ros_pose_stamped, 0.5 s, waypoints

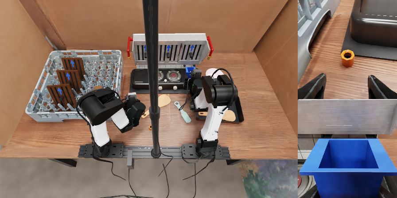R 439 -229 110, 98 2 -19, 2 -100 0, 44. L 290 122 59, 91 13 -38, 14 -99 0, 44. Camera -196 12 880, 52 1 -86, 1 -100 -1
right_pose: {position: {x: 0.4385, y: -0.2295, z: 0.1104}, orientation: {x: -0.770, y: -0.008, z: -0.638, w: 0.006}}
right_gripper: {position: 0.0436}
left_pose: {position: {x: 0.2903, y: 0.1215, z: 0.0585}, orientation: {x: -0.830, y: -0.058, z: -0.554, w: 0.037}}
left_gripper: {position: 0.0442}

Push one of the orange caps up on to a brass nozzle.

right_pose: {position: {x: 0.4526, y: -0.2294, z: 0.1085}, orientation: {x: -0.770, y: -0.010, z: -0.638, w: 0.002}}
right_gripper: {position: 0.0301}
left_pose: {position: {x: 0.2903, y: 0.1215, z: 0.0585}, orientation: {x: -0.830, y: -0.058, z: -0.554, w: 0.038}}
left_gripper: {position: 0.0436}
